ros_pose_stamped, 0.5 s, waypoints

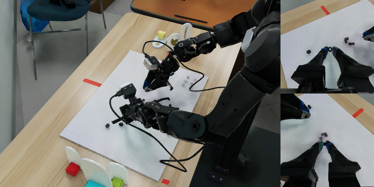R 361 -21 52, 50 55 -66, 74 -67 0, 7. L 386 96 49, 64 -42 -64, -55 -84 1, 13. Camera 58 711 870, 28 -63 -73, -91 -40 0
right_pose: {position: {x: 0.3607, y: -0.0214, z: 0.0519}, orientation: {x: -0.833, y: -0.370, z: -0.375, w: 0.166}}
right_gripper: {position: 0.0071}
left_pose: {position: {x: 0.3858, y: 0.0965, z: 0.0491}, orientation: {x: 0.868, y: -0.256, z: 0.407, w: 0.125}}
left_gripper: {position: 0.0135}

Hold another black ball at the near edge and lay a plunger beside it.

right_pose: {position: {x: 0.2213, y: -0.0159, z: 0.0585}, orientation: {x: -0.705, y: -0.582, z: -0.313, w: 0.259}}
right_gripper: {position: 0.0000}
left_pose: {position: {x: 0.2479, y: 0.0708, z: 0.0509}, orientation: {x: 0.742, y: -0.518, z: 0.350, w: 0.243}}
left_gripper: {position: 0.0000}
